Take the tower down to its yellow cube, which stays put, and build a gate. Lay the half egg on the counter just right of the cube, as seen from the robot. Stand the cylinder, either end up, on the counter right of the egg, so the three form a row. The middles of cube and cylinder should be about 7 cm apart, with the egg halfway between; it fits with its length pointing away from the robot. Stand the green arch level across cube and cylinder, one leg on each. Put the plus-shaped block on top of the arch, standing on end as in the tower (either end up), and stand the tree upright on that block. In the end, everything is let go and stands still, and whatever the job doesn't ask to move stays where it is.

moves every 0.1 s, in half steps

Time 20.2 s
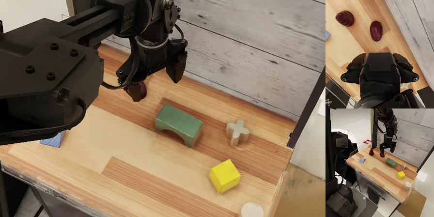C559 R497636341500600502414501450051

R472516531498494500500
R485510515
R492514511
R493518513
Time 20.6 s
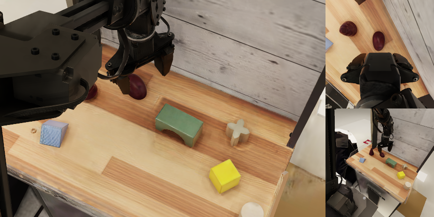C559 R493638345500600501415500448051

R494522511
R494520509
R496516509
R496514509500496500500
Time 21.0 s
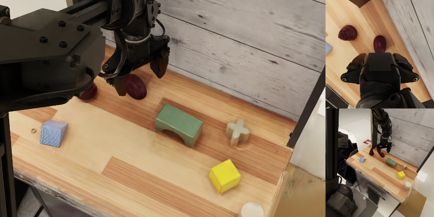C559 R492641347499600500415499448051

R496514509
R496514509
R499510508
R499506504
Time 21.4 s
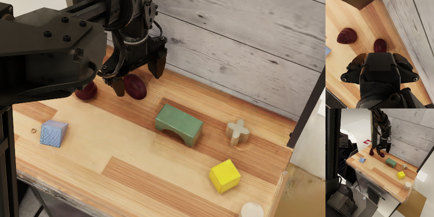C559 R491643348499600500415499447051

R502502502
R502502502
R502502502
R502502502
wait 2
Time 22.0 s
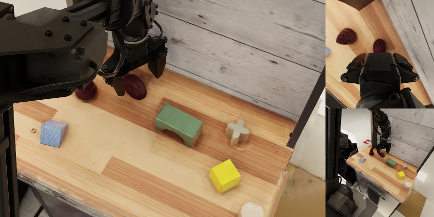C559 R491643348499600500415499447051

hold
hold
R501514496
R502532490500502502500
R498534491
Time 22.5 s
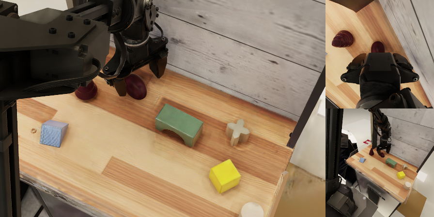C559 R491646349500600502415501447051

R493528493
R495516495
R497506495
R497498495498500502460
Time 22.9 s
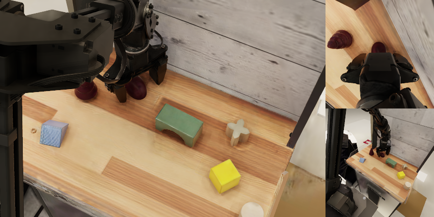C559 R491648348500600501415500447045

R495494495498500502460
R496498497498502502462
R500500502500502500473
R505478495500514500473
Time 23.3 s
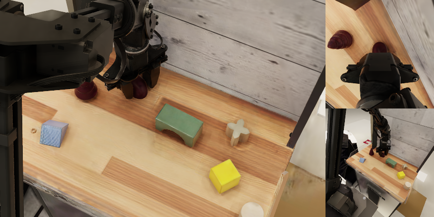C559 R491648348500600501415500448029

R509458485500528502473
R513454476500534502490
R515452472502538500490
R521464461500540502490
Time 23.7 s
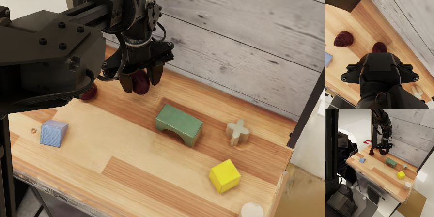C559 R493641345500600502405500468029

R524470458498540502490
R525472454498542502490
R525476454500540500490
R527480454500540500490
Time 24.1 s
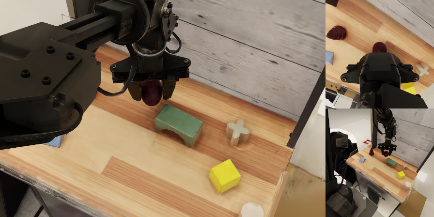C559 R497637338500600501400500495029

R528482456502540500490
R529484455502540500490
R527484452502542500490
R525486452500542500490
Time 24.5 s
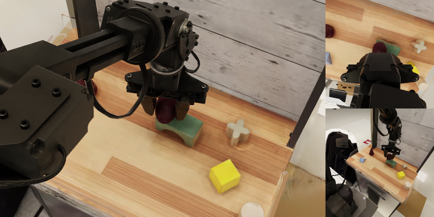C559 R502634330500600501403500523029

R525488452500540502490
R528490450500540502490
R528492450500542500490
R526492450502542500490
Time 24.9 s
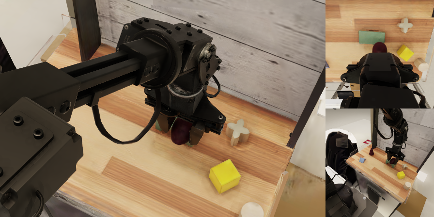C559 R507633321500600500412500548028

R526492450502540500490
R525494452502542500490
R525494454502542500490
R525496452502542500490
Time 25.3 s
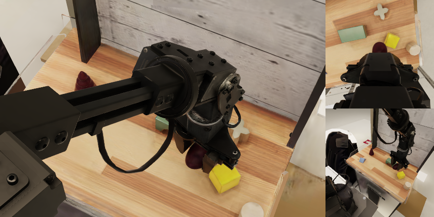C559 R511632312500600500428500570028

R527498452502542500490
R525500452502542500490
R523500451502542500490
R515520464500530502490
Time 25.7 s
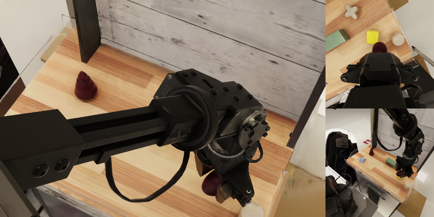C559 R516632304501600501449500586028

R508542479500518502490
R500548488500508502490
R496548491497504504490
R495538493
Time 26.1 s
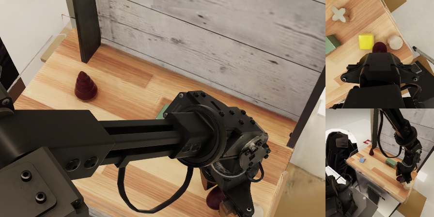C559 R518640303502600501452500588028

R497530493
R495524493
R495520493
R497518495
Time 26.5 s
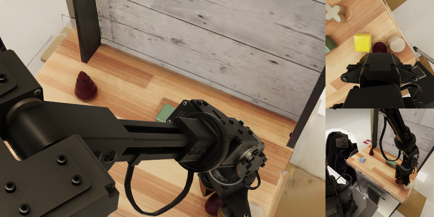C559 R518645303502600501452500588028

R497518495
R495518495
R495518493
R497512493
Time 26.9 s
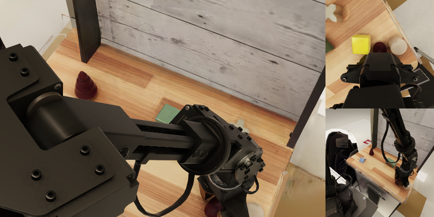C559 R518647303502600501452500588028

R497506495
R497502495
R497502495
R499500496
R499500496
hold
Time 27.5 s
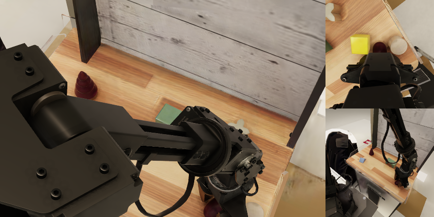C559 R517648302501600501453500588028

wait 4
R499496504500498498490
R499492506
R497494504
hold
hold
hold
R498502500498500498514
R498508500498500500512
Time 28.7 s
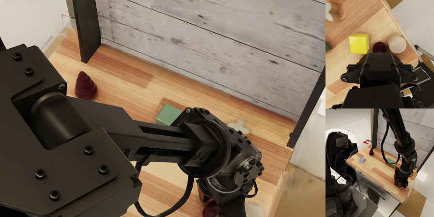C559 R517648302501600500455500589034

R470504486500498502510
R446496476504500501500
R459494482
R486494497502498498471
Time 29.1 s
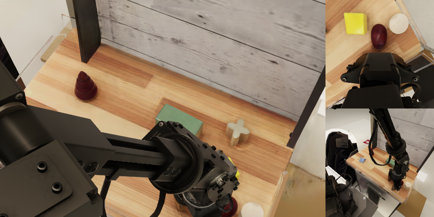C559 R510648298500600500455499589039

R498498502500498498471
R517500507498496500483
R534502514
R539502518
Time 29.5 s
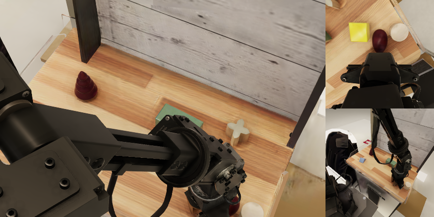C559 R513647300502600502455499589011

R530504512
R521502506
R517502505
R510502502
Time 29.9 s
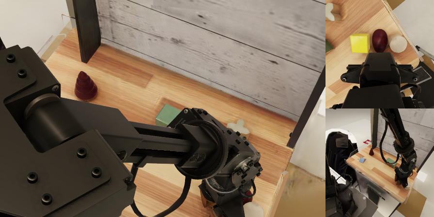C559 R517648302502600502455499590011

R504502499
R494494497
R487490495
R496468497498500500540
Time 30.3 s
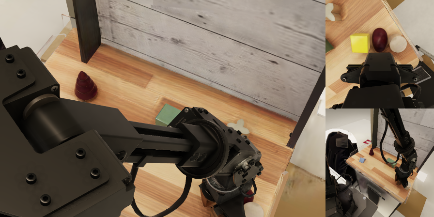C559 R517646302501600501455499589017

R506448499498502498540
R504446513501516496528
R497452526503528496509
R491466535502528498500
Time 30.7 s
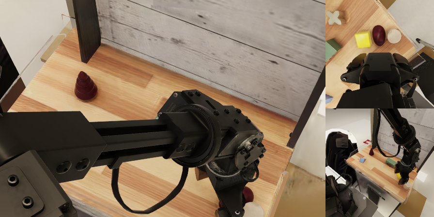C559 R516639303500600501467500595051

R488474541500526498500
R486484544498528500500
R483490546498528500500
R483494546498528500500
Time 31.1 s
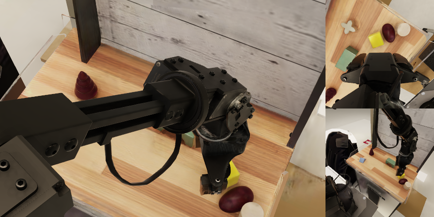C559 R513634312502600501495499600051

R484496544498528500500
R483500546498528500500
R483502546500528500500
R483504546498526502500
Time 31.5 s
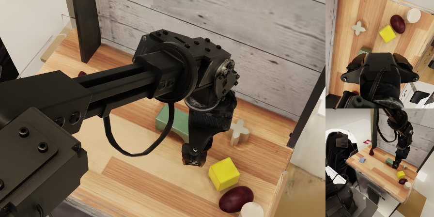C559 R511634321502600502519498598051

R483506546498528502500
R484512542500526500500
R485512536500518500500
R490512531500514498500
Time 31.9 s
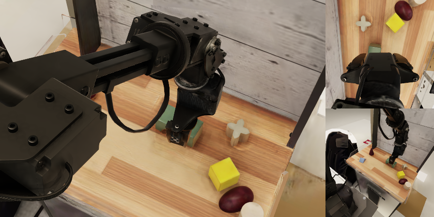C559 R508635328501600501538499592051

R494508521500510498500
R495510513500508500500
R498512512500508500500
R497514514500510500500
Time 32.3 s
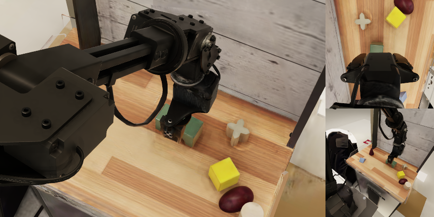C559 R507637330501600500545499589051

R495514515500510500500
R495514513500508498500
R498512512500508498500
R498508510
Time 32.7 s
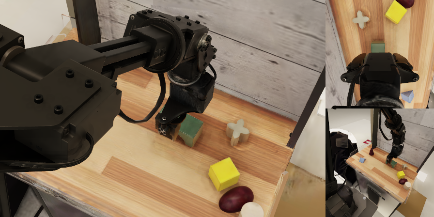C559 R507639331501600500552500585051

R500504508
R501502506
R501502504
R501502504
R501502504
R499502504
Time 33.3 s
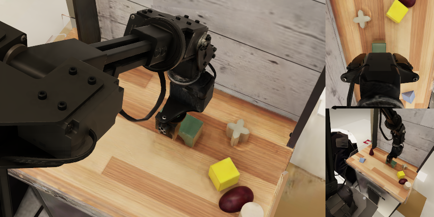C559 R507639332501600500552499585051

hold
hold
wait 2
R498518498500500502500
R495538493
